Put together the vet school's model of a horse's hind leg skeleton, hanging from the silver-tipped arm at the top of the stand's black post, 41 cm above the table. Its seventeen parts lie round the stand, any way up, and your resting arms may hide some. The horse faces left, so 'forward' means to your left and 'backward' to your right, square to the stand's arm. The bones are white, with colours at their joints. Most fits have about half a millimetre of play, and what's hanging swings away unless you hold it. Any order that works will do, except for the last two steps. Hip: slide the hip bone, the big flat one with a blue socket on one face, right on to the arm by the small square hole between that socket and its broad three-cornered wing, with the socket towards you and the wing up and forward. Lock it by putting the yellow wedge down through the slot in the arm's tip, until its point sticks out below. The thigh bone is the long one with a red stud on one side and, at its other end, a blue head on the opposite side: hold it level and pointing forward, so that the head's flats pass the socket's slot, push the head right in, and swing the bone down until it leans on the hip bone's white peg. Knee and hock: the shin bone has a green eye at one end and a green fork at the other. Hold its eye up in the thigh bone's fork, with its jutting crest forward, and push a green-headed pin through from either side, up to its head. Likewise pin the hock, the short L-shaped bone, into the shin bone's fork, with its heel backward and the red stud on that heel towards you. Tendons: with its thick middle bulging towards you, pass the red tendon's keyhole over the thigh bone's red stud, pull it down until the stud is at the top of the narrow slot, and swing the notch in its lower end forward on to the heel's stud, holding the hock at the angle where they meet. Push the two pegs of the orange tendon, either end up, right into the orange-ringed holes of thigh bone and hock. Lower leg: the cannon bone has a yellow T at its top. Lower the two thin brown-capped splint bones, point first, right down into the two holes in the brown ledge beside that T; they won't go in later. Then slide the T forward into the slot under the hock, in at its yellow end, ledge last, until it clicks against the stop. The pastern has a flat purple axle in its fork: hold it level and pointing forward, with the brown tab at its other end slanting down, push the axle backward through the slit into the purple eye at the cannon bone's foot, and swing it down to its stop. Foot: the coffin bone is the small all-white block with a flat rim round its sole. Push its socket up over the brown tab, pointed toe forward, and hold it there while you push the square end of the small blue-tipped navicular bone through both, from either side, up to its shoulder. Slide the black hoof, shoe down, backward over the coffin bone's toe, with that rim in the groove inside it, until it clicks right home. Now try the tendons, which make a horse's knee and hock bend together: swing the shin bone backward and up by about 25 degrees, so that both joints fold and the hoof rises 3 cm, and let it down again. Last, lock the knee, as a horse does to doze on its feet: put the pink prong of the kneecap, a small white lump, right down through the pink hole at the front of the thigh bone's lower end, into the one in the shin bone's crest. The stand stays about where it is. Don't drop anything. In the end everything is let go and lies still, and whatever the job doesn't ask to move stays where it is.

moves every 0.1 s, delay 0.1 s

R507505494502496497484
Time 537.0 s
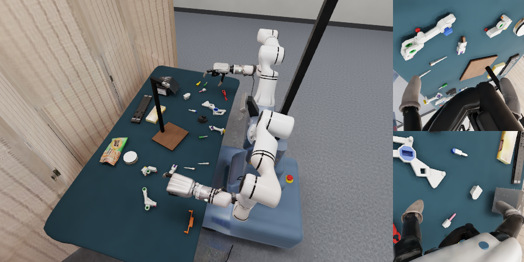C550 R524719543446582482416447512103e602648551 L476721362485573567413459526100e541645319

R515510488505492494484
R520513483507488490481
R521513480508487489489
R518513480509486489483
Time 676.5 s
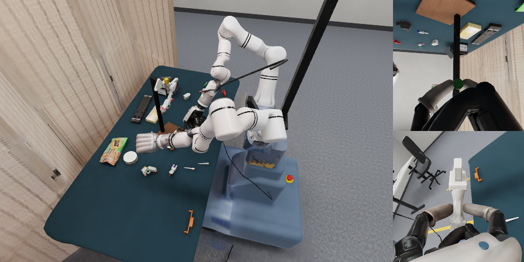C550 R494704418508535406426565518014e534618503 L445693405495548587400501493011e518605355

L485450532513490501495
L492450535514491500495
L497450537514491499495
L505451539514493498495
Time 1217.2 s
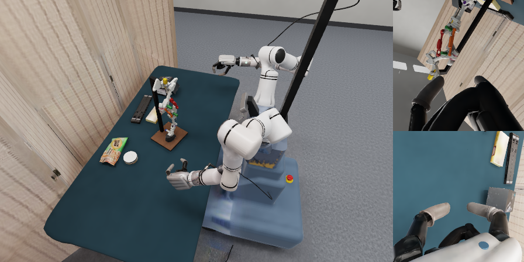C550 R531704541446582482416447511025e644672507 L477706378475501597416548477040e524611339

L503490487489507513500e511499491
L503490488489507513500
L503489490489507513500
L503490490489507512500
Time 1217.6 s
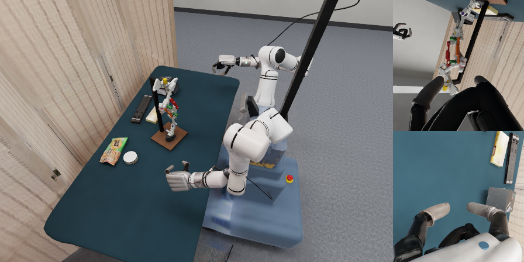C550 R531704541446582482416447511025e644672507 L479703373484513598406528481040e528610336

L503490490488507512500
L503490490487507512500
L503489490488506512500
L503489492488507512500
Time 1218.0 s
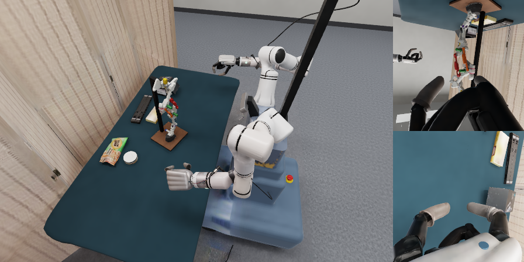C550 R531704541446582482416447511025e644672507 L480699370491529595401508488040e530610335

L503490491488507512500
L502489491488506513500
L502489491488506513500
L503488492488506512500
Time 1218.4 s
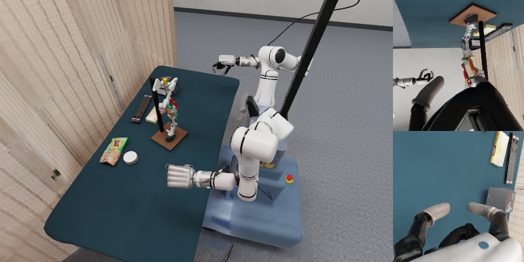C550 R531704541446582482416447511025e644672507 L481695367494544590401489499040e532610333

L503489491487506512500e511497495
L502488491487506512500e511497495
L502487491487505513500
L502486491487505513500
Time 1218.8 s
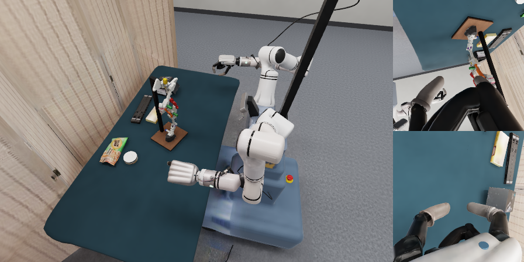C550 R531704541446582482416447511025e644672507 L482690364493559580404473512040e535609331

L502486492487505513500
L502487492488504511500
L502489493491503509500
L501494495495502505500
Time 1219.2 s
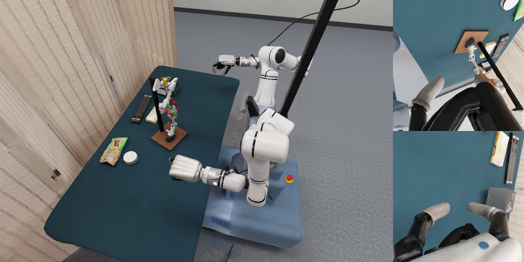C550 R531704541446582482416447511025e644672507 L483685361487571569411461524040e537608331

L501498498
hold
hold
hold
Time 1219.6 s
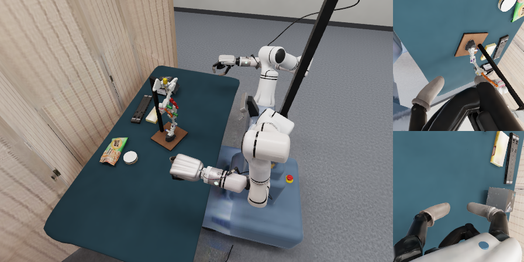C550 R531704541446582482416447511025e644672507 L483684360486572568413459526040e538608331

L495504512503502497500
L491509526505504494500
L492508524504504495500
L492508524505505495500
L490510529506505493500
